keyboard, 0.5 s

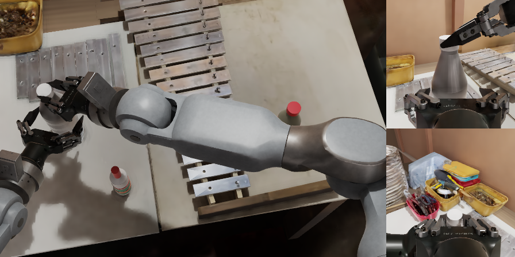R -311 906 449, -77 49 41, 47 -1 88, 31. L -301 1008 450, 22 38 90, 97 -1 -24, 101. Camera 1153, 0 93 37, 100 0 0

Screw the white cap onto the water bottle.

R> d1 x31 L> d1 s1 e19
